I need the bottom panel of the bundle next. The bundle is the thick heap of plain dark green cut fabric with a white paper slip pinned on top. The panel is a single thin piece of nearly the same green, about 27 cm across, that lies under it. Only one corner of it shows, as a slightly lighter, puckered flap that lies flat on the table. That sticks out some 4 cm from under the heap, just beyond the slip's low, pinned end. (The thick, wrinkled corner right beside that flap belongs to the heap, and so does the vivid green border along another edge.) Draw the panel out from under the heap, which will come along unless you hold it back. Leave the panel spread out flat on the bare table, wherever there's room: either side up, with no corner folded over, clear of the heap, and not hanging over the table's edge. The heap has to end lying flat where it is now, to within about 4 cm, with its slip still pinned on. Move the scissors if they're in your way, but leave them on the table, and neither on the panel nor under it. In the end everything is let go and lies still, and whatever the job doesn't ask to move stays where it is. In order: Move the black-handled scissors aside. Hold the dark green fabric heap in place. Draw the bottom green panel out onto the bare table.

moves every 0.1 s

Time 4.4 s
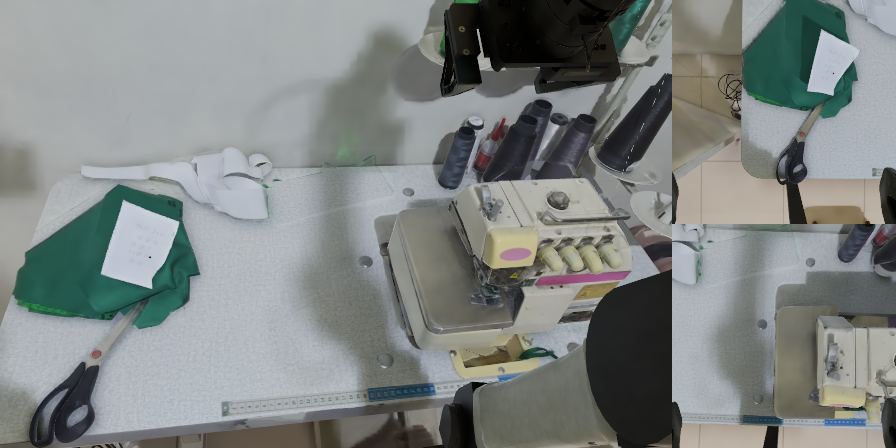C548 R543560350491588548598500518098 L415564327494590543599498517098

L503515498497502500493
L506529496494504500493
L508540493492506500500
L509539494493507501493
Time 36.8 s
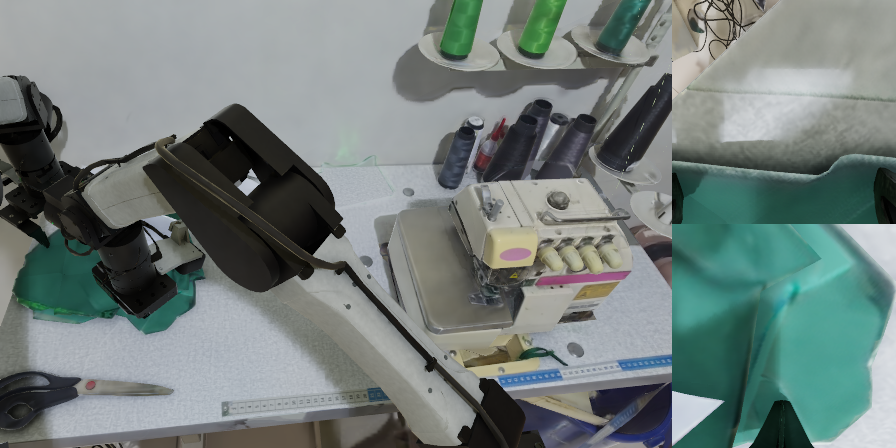C548 R442661340497600501578503437000 L399660379501600500550499586093

L502524493
L502525493
L502525493
R501496500499500497500 L502524493
R501491499498500495500 L502524493
R505489497498500495500 L502524493
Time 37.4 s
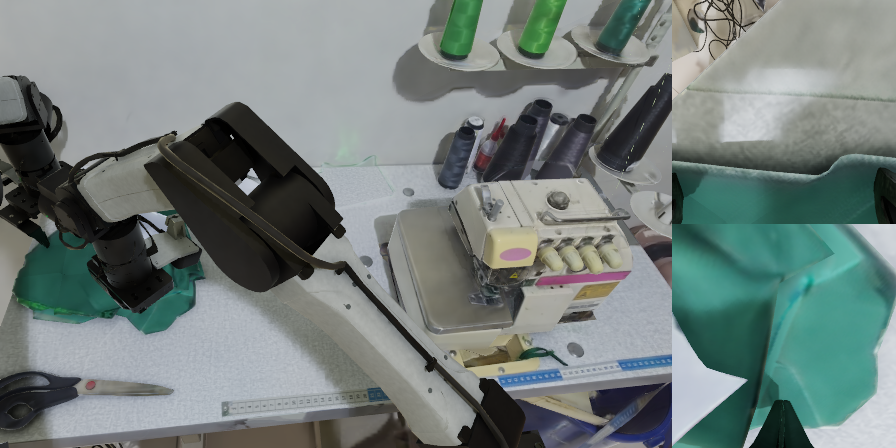C548 R440657341496600501578504437000 L399660379501600500550499586093

R512495493497500494500 L502524493
R521504488496500492516 L502524492
R521504488497500494516 L502524493
R518501490498500495512 L502524493
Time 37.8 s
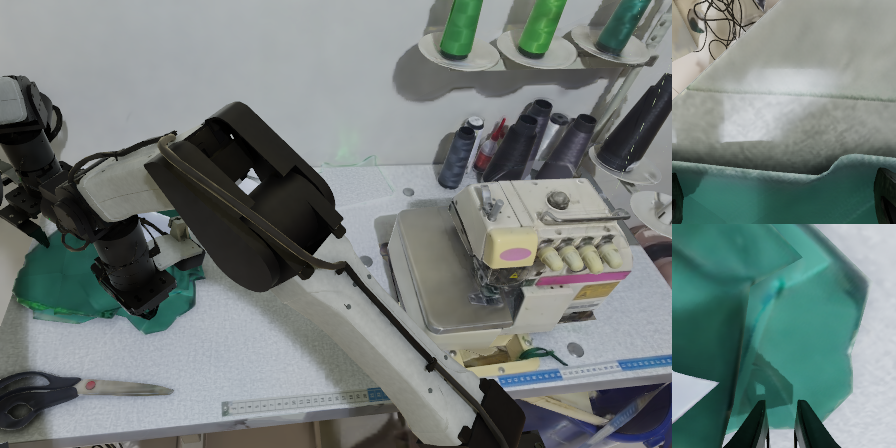C548 R444659339501600498578498437015 L399660379501600500550499586093

R513497492500500498519 L502524493
R508494495501500500519 L502524493
R508494495501500500511 L502524493
R506495497 L502525493
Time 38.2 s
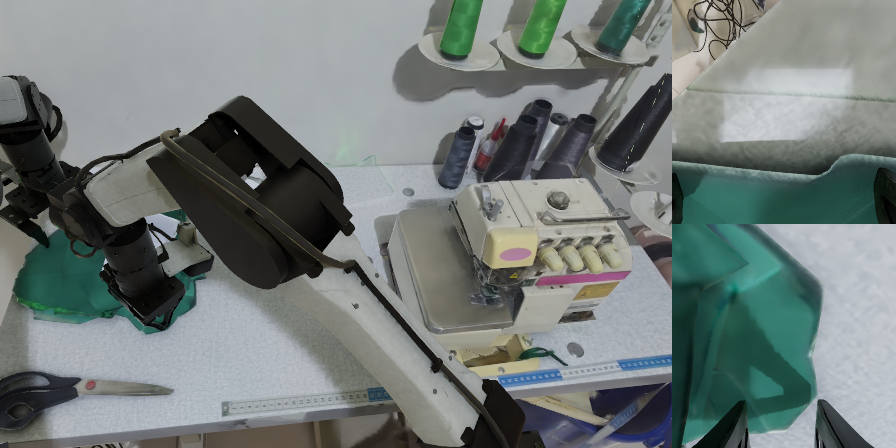C548 R447659337502600498578497437034 L399660379501600501550499586093

R504496498 L502525492
R503497499 L502525493
R501496500 L502525492
R501496500 L502525492
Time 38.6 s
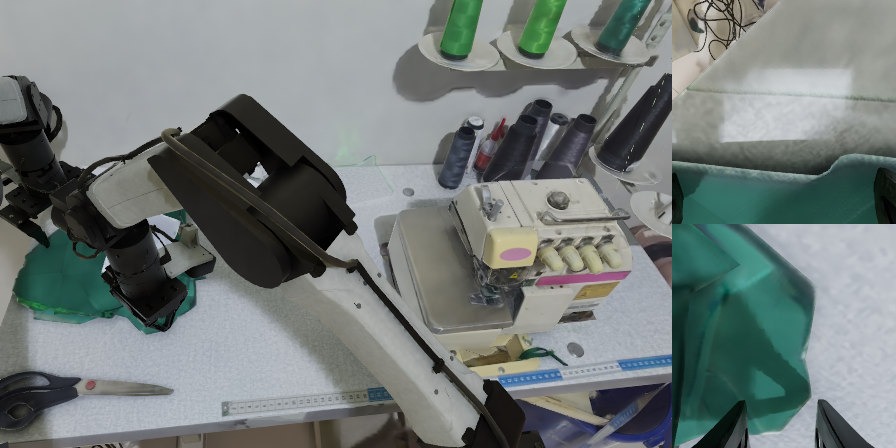C548 R448659336502600498578497437034 L399660379501600501550499586093

R501496500 L502525493
R501496500 L502525492
R501496500 L502525493
R502497500 L502525492
R502499500 L502524493
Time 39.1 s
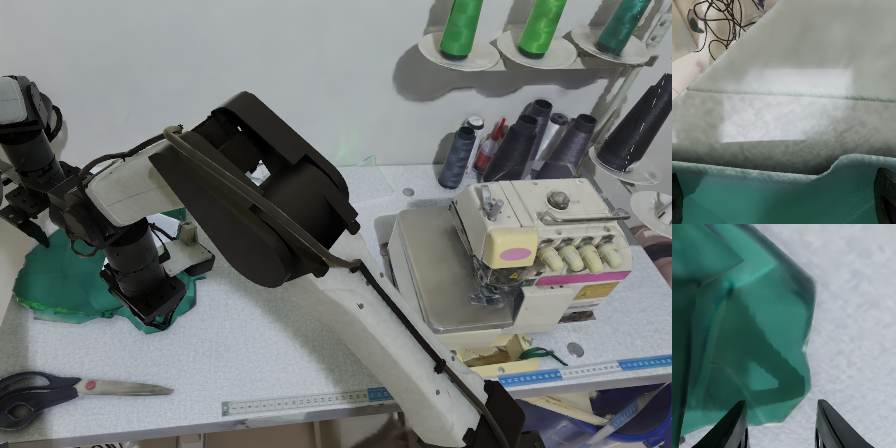C548 R447657336501600498578498437034 L399660379501600501550499586093

R502501500 L502524493
R502501501 L502524492
R502501501 L502524493
R502501500 L502524492
L502524492
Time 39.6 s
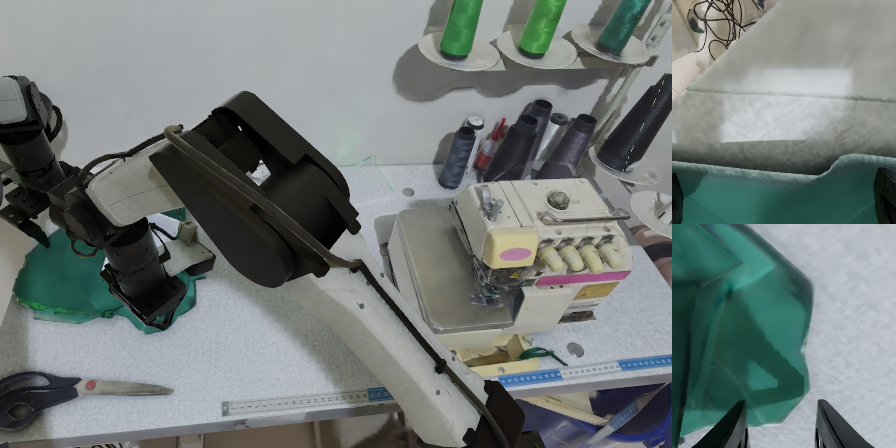C548 R448657336501600499578498437034 L399660379501600501550499586093

L502524492
L502524493
L502524492
R500503500 L502523493
R501507500 L502524492
R501510500 L502524492
R501514500 L502523492
R500516500 L502523493
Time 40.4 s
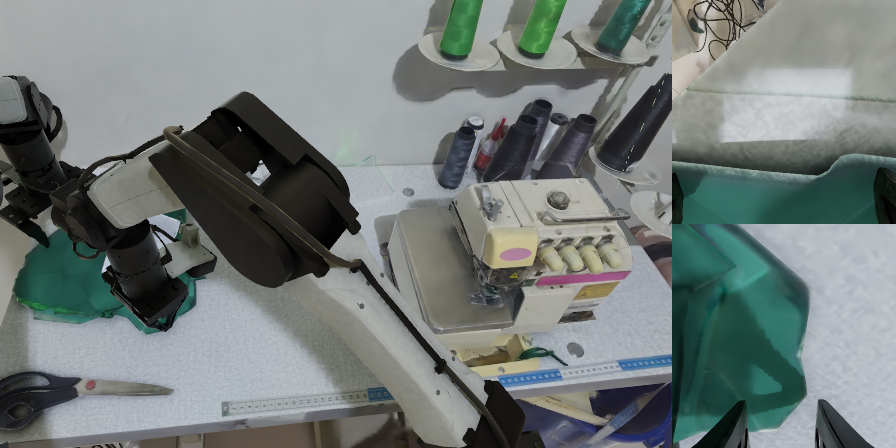C548 R448658336502600499578498437034 L399660379501600501550499586093

R500518500 L502523492
R501521499 L502523492
R503524499 L502523492
R503525498 L502523492
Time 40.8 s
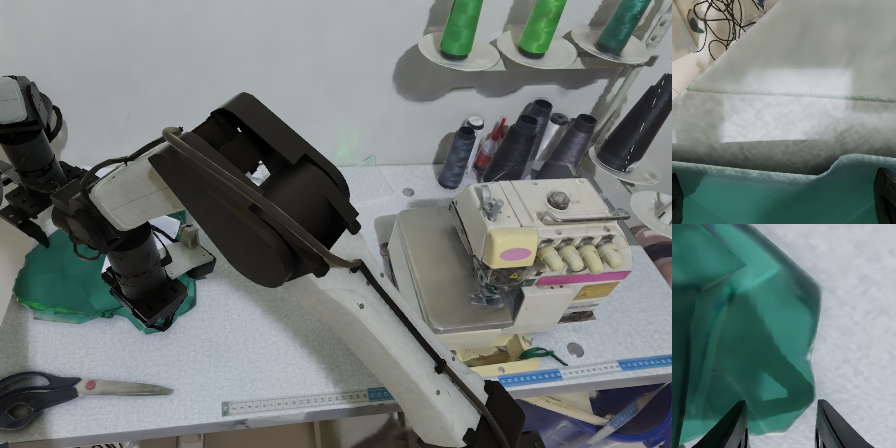C548 R447659337500600500578500437034 L399660379501600501550499586093

R504525498 L502523492
R505523498 L502523492
R505522497498501498500 L502523492
R505522497498501498500 L502523492
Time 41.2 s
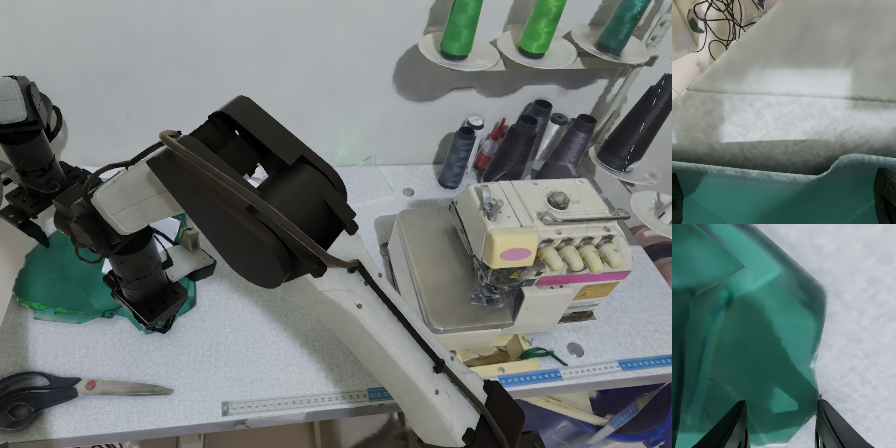C548 R447661337499600500578501437034 L399660379501600501550499586093

R505523497498501497500 L502523492
R500500500500500500500 L502523492
L502523492
L502523492
L502522492
L502522492
L502522492
L502522492
L502522492
L502522492
L502522492
L502522492
L502522492
L502522492
R500501500 L502522492
L502522492
L502522492
L502522492
R500503500500500500466 L502522492
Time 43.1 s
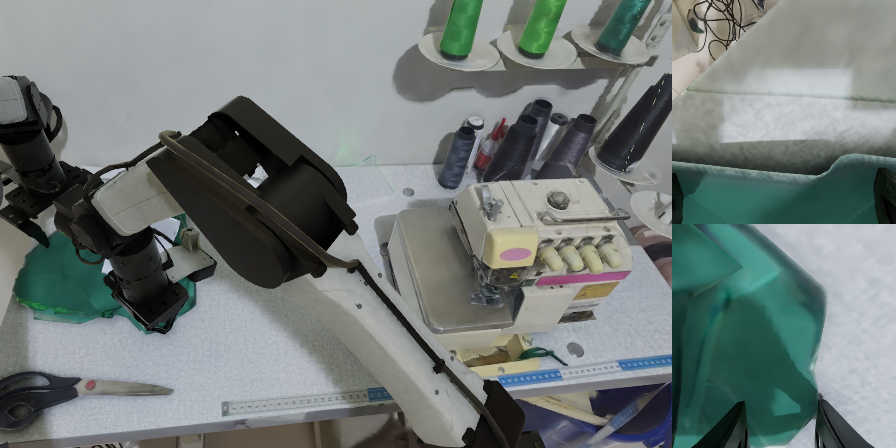C548 R447661337499600500578501437024 L399660379501600501550499586093

R500503500500500500466 L502522492
R501504499500500499486 L502522492
R501504499500500499493 L502522492
R501504499500500500493 L502522492
R501504499500500500493 L502522492
R501504499 L502522492
R501504499 L502522492
R501504499 L502522492
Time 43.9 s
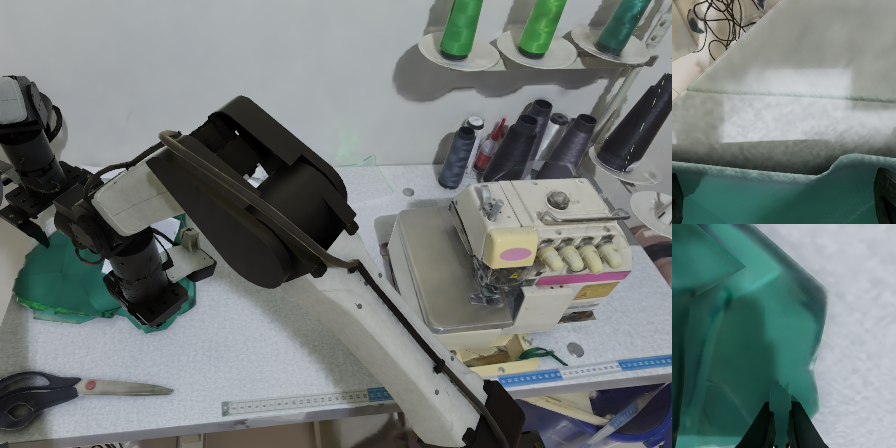C548 R447661337499600500578501437008 L399660379501600501550499586093

R501503499 L502522492
R500500500 L502522492
L502522492
L502522492
L502522492
L502522492
L502522492
L502522492
L502522492
L502522492
L502522492
L502522492
L502522492
R503496497 L502522492
R506492494 L502522492
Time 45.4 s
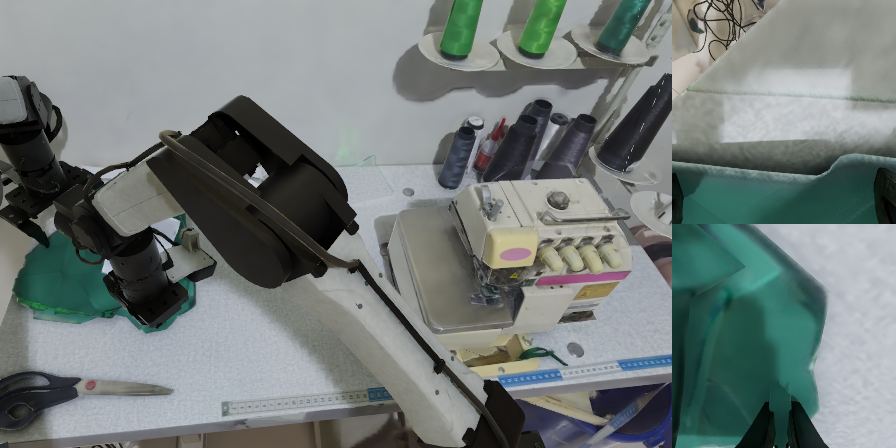C548 R447661337499600501578501437008 L399660379501600501550499586093

R510490490 L502522492
R513488486 L502522492
R515488484 L503522492
R514489485 L502522492
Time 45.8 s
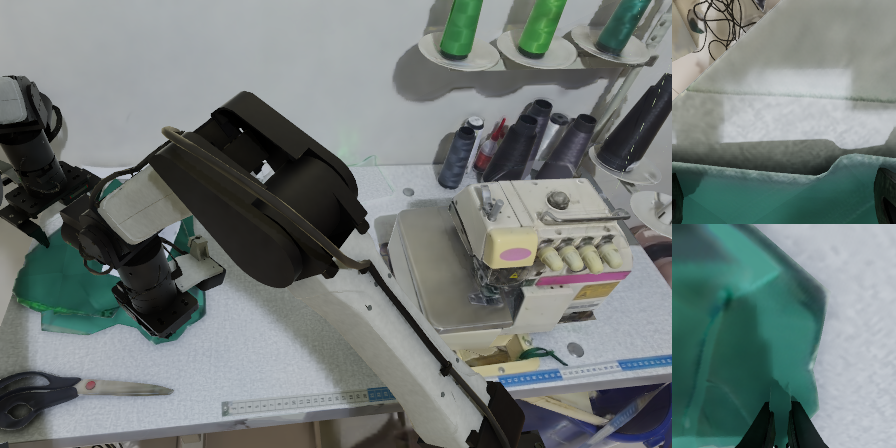C548 R453661332502600499578498438008 L399660379501600501550499586093

R516489485502502503493 L502523492
R516489486503502504493 L502523492
R520489486503503505493 L502523492
R521489486503503506493 L502524492
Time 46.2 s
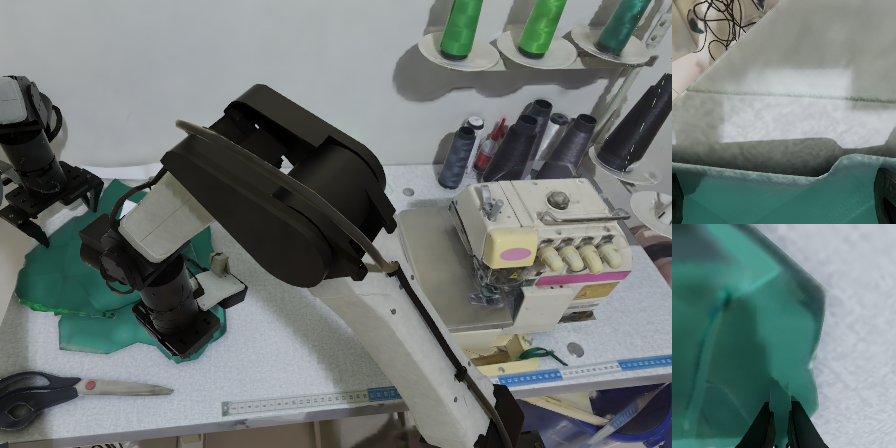C548 R462661325504600498578496437008 L399660379501600501550499586093

R526489488503503506493 L502524492
R527490489503504506493 L502525492
R516491496503503506493 L502525492
R517492499503504506493 L502525492
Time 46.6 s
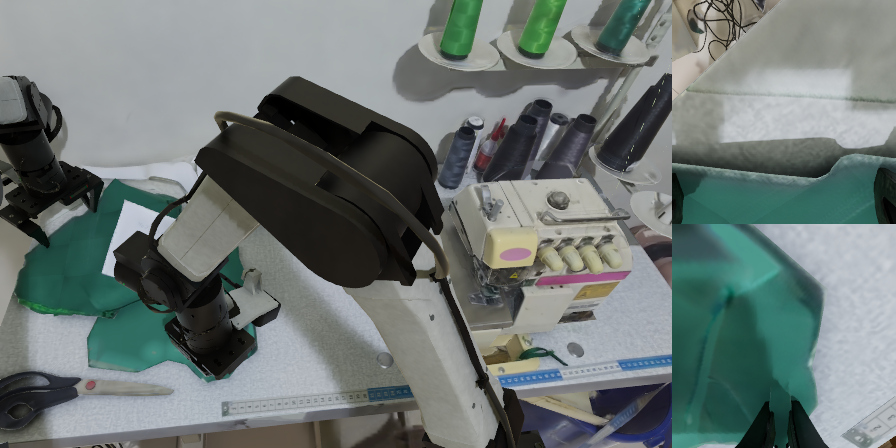C548 R473660319504600498577496436008 L399660379501600501550499586093

R521493501504504506493 L502525492
R520493501503504505493 L502525492
R524492504503505505493 L503525492
R525493508504505506493 L502526492
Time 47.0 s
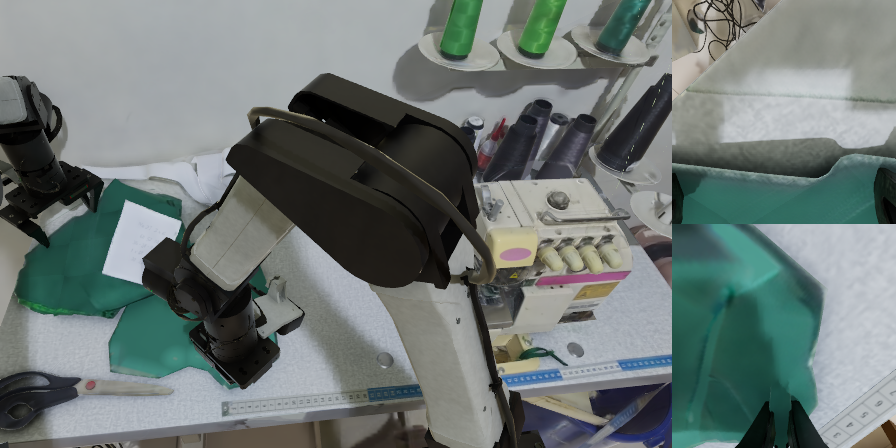C548 R482660317503600498575497434008 L399660379501600501550499586093

R522493507503504505493 L502526492
R524494508503503505493 L502526492
R525494509503502505493 L502526492
R522495508503501505493 L502526492
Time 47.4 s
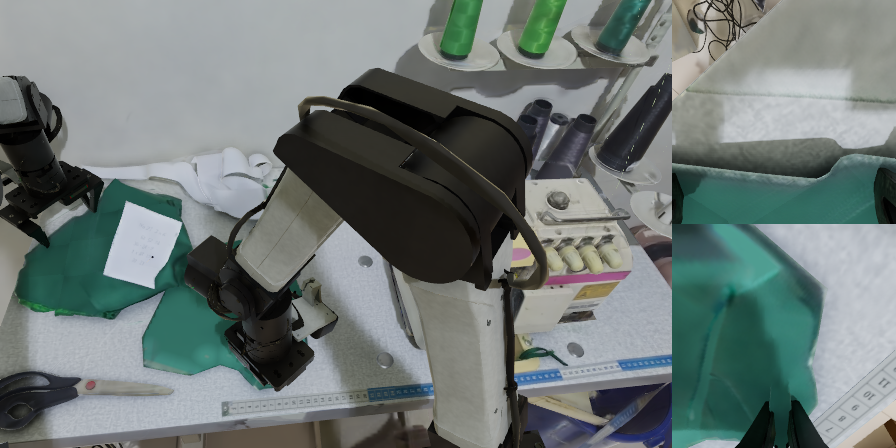C548 R493659317503600498572497430008 L399660379501600501550499586093

R523495509503501504493 L503526492
R519495510503500505493 L503526492
R522496509503500504493 L502527492
R514495509503500504493 L502527492
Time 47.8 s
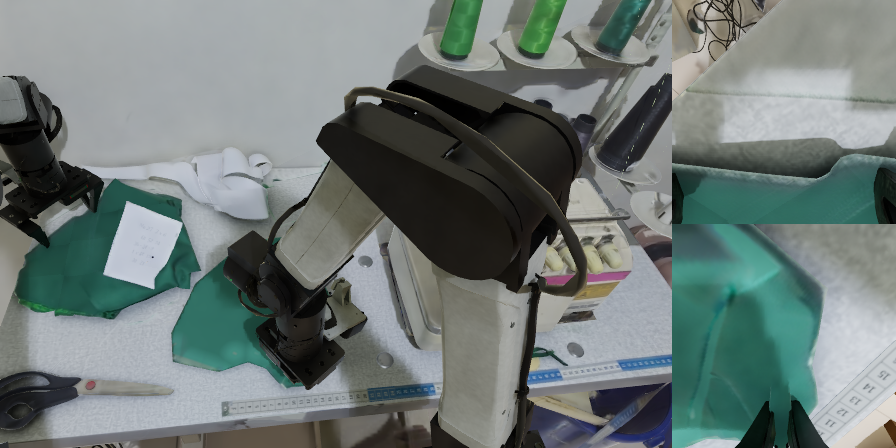C548 R501659318502600498570497429008 L399660379501600501550499586093

R510496508503499504493 L502527492
R508496509503499504493 L502527492
R510496508503500504493 L502527492
R509496508503500504493 L502527492
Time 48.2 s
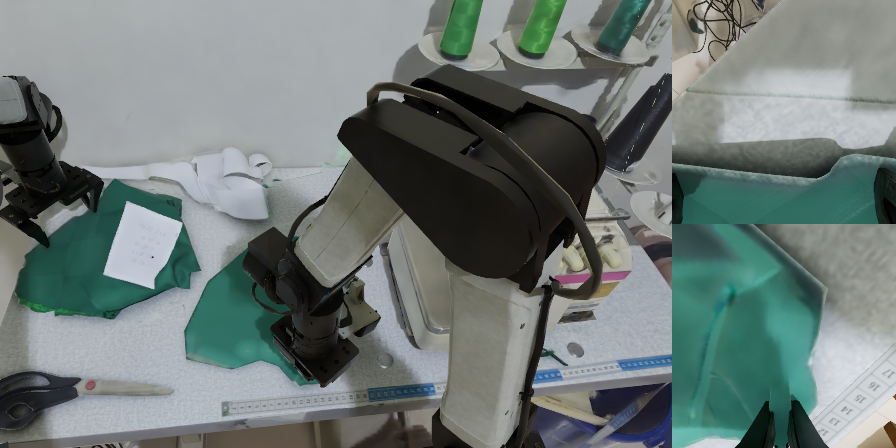C548 R505659319502600499570498428008 L399660379501600501550499586093

R507496507503499504493 L503527492
R506496508503499504493 L503527492
R506496507502500503493 L502527492
R506496507502500503493 L502527492
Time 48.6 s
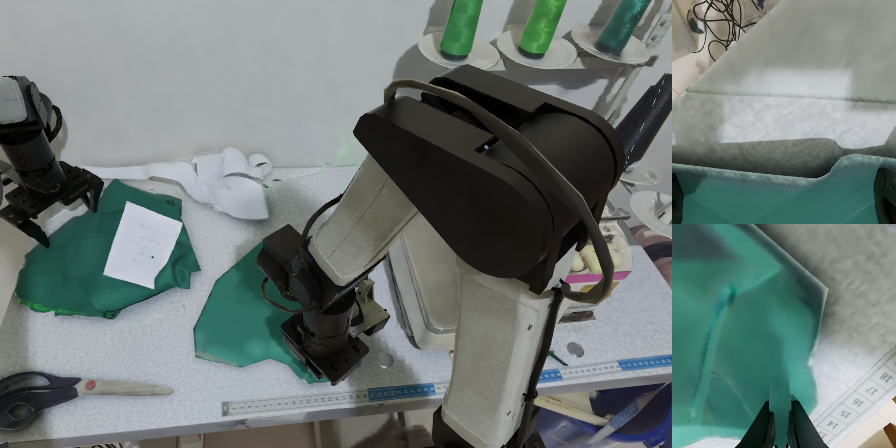C548 R508659319501600499570498428008 L399660379501600501550499586093

R504497506502500503493 L502527492
R502497505502500503493 L503527492
R499497504502499503493 L503527492
R498496505503499503493 L502527492
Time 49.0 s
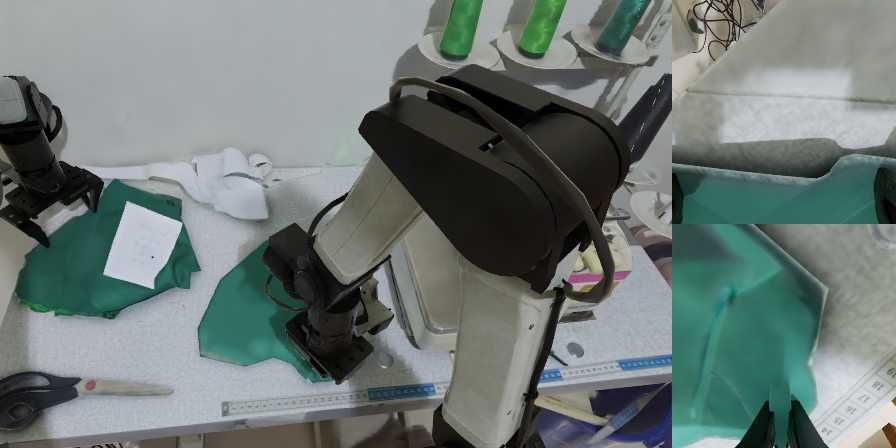C548 R509659320502600499570498428008 L399660379501600501550499586093

R498496505503500503493 L503527492
R498496505503500503493 L503527492
R498497504502500503493 L502527492
R499499503 L502527492
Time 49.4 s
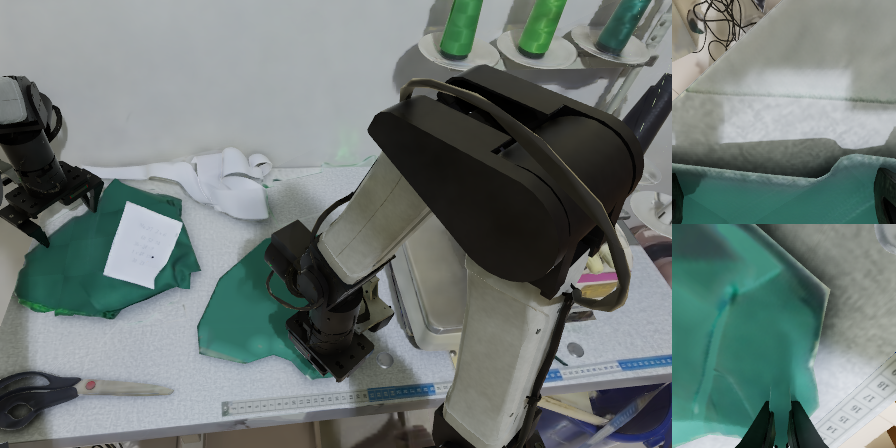C548 R509658321500600501570501428008 L399660379501600501550499586093

L502527492
L503527492
L502527492
L502527492
L502527492
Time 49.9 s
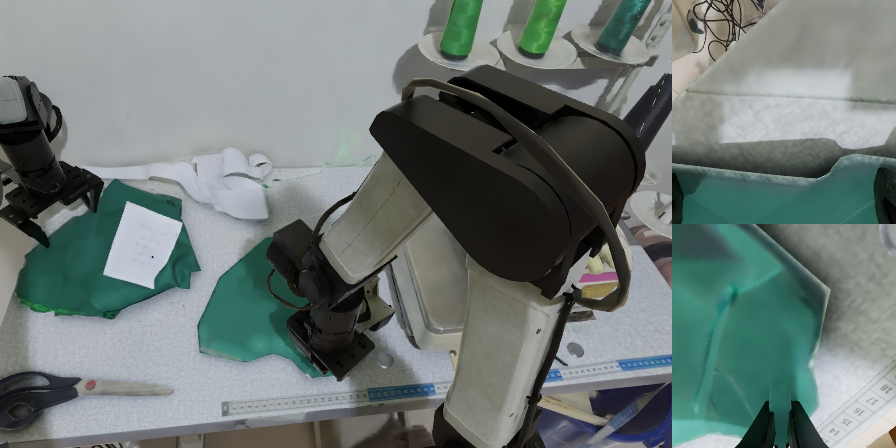C548 R509658321499600501570502428008 L399660379501600501550499586093

L503527492
L503527492
L502527492
L502527492
R500504500 L503527492
R500508500 L502527492
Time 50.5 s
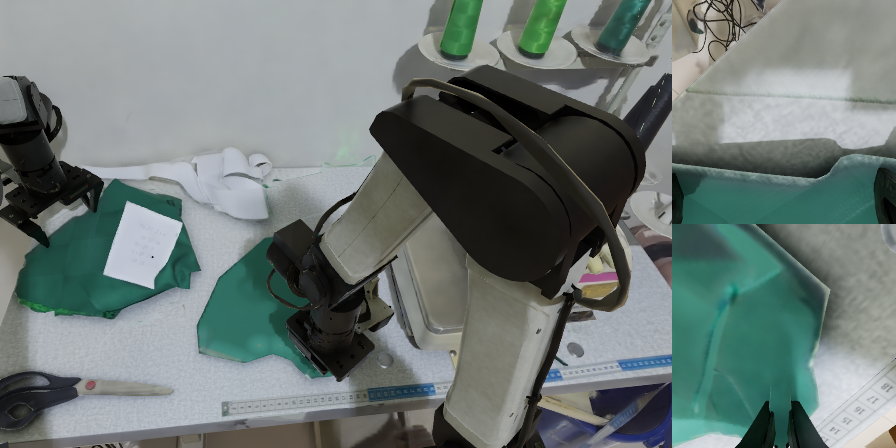C548 R509658321498600501570502428008 L399660379501600501550499586093

R500507500500500500521 L502527492
R501507499499500499521 L503527492
R502506498499500499516 L503527492
R502505498 L502527492497500499500
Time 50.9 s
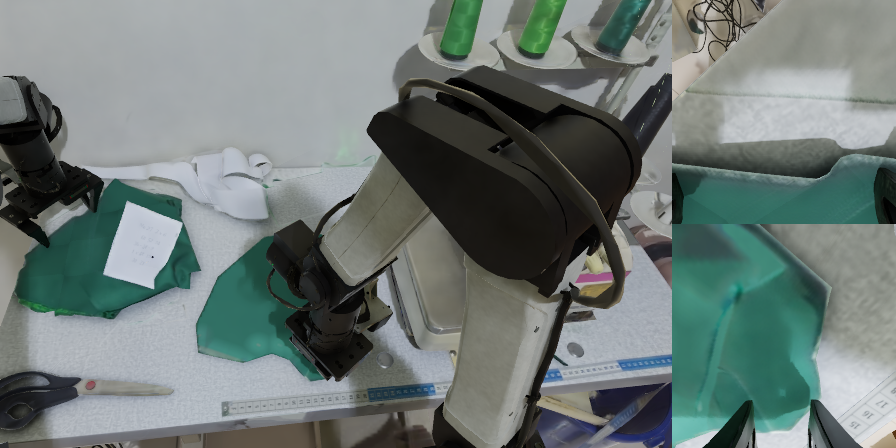C548 R508659322497600502570504428027 L399660379501600501550499586093

R502505497 L502527492
R502505497 L503527492
R502492497 L503514491
R501479498 L502501491
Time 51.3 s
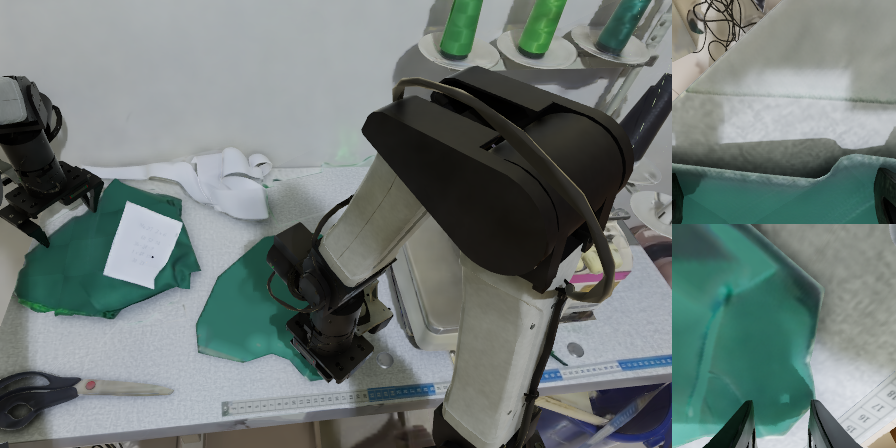C548 R509659321498600501570502428027 L399660379501600501550499586093

R501461495 L502485488497500499500
R500448494 L502469486
R501440490 L502452482
R504438484497501498500 L501435479
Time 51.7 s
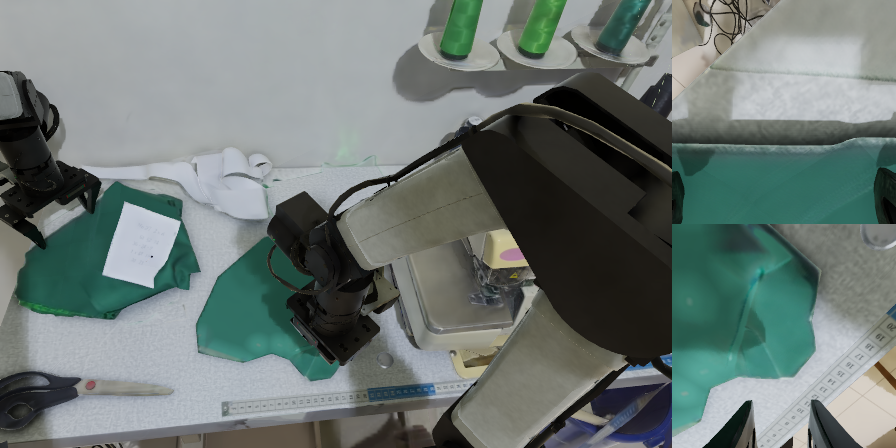C548 R508644321495600505570507429027 L399656376502600498550501587093

R507437478496501496500 L500423482
R509437475495501495500 L500421482
R510457478495501495500 L502444483
R511476483495501495500 L503467487
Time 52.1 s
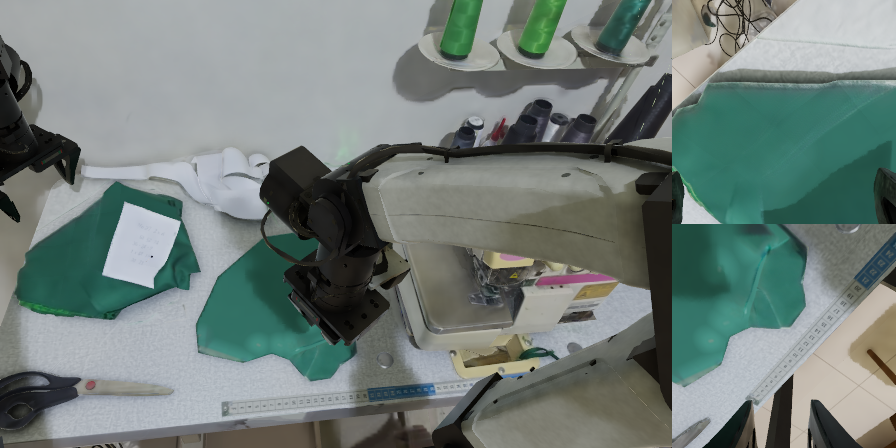C548 R508627318495600504570507429027 L399637374501600500549500587093

R511492487495501495500 L503483491
R506495491497501497500 L502487494
R502495496 L501487496
R500495498 L501487497
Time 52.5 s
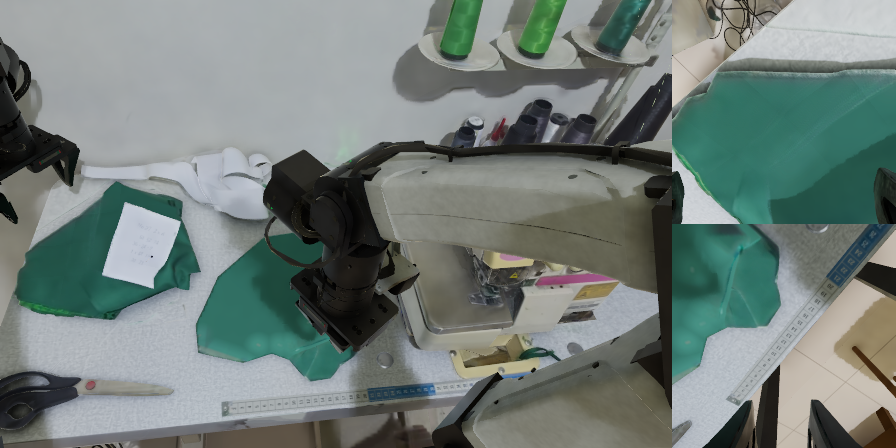C548 R510627315499600500570501429027 L399637372502600497549501587093

R499495499 L501487498
R498495500 L500488499
R497496501 L500491500
R498497501 L500497499
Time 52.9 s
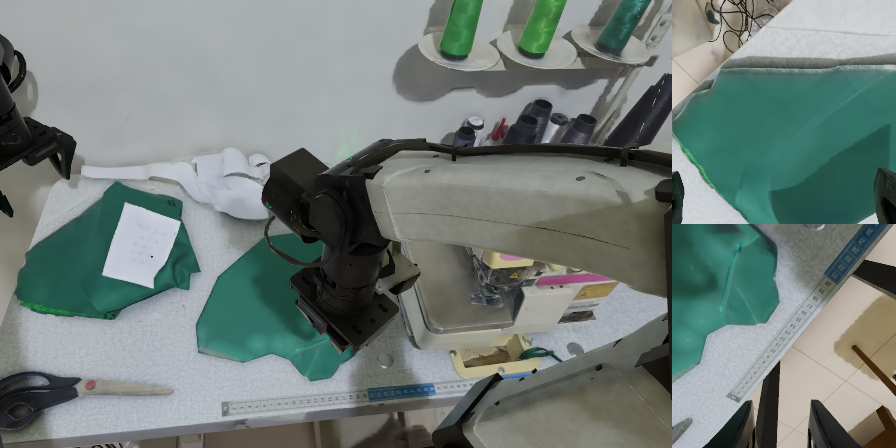C548 R510626315498600501570501428027 L399633372501600499550500587093

L500502499
L500504499
L501504498
L500504499
L500504499
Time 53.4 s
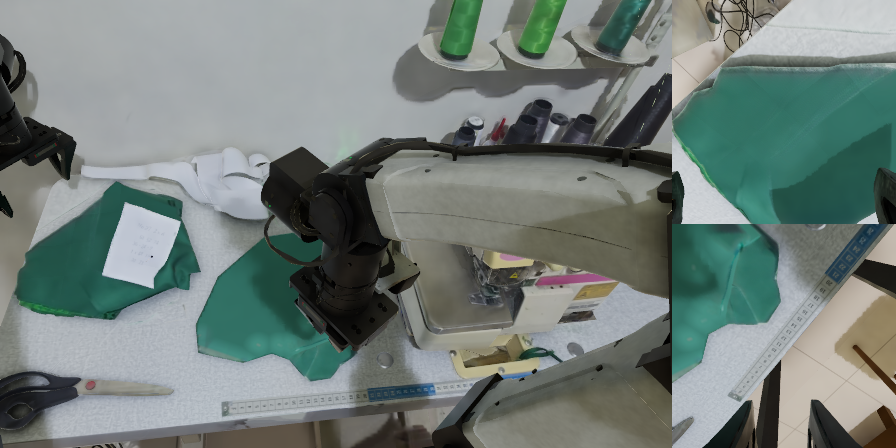C548 R510626315498600501570502428027 L399633372501600499550500587093

L500502500
L500502500
L500502500
L500502500
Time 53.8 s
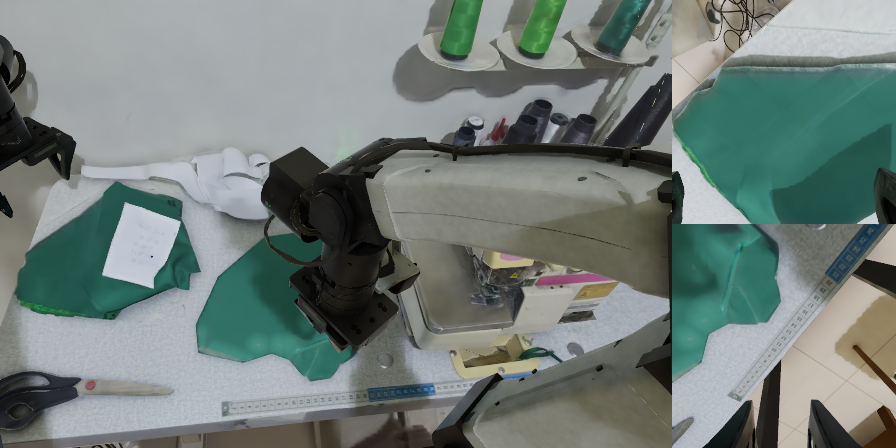C548 R510626315498600501570502428027 L399633372501600499550500587093

L500502500
L500502500
L500502500
L500502500
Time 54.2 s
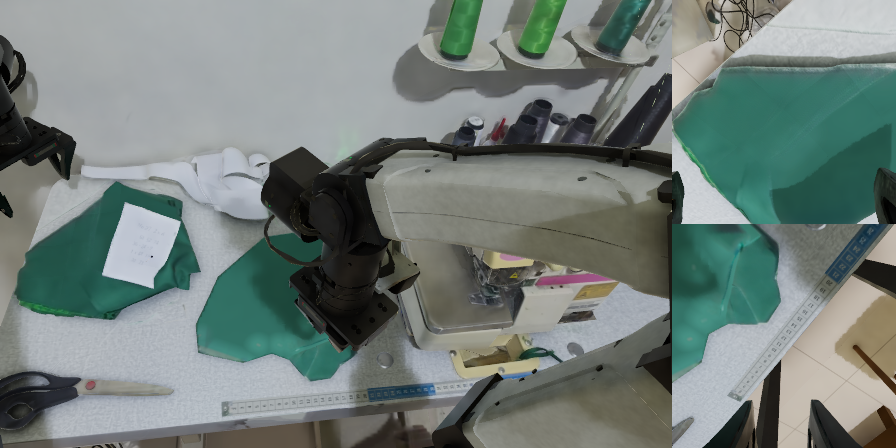C548 R510626315498600501570502428027 L399633372501600499550500587093

hold
hold
hold
hold
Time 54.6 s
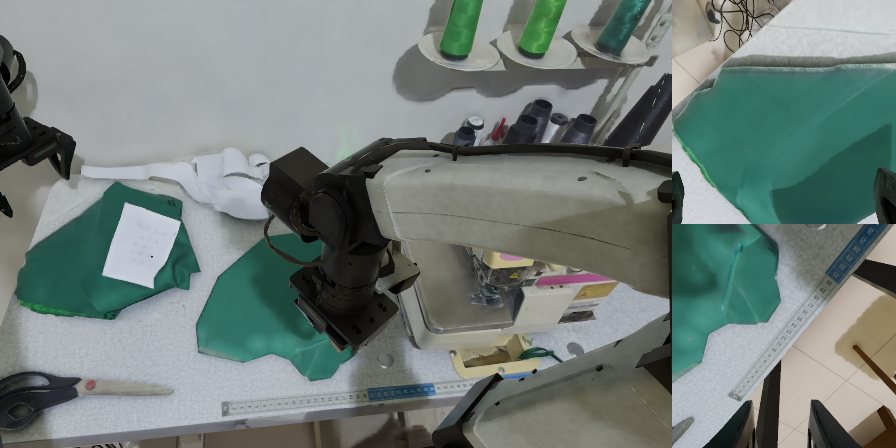C548 R510626315498600501570502428027 L399633372501600499550500587093

done
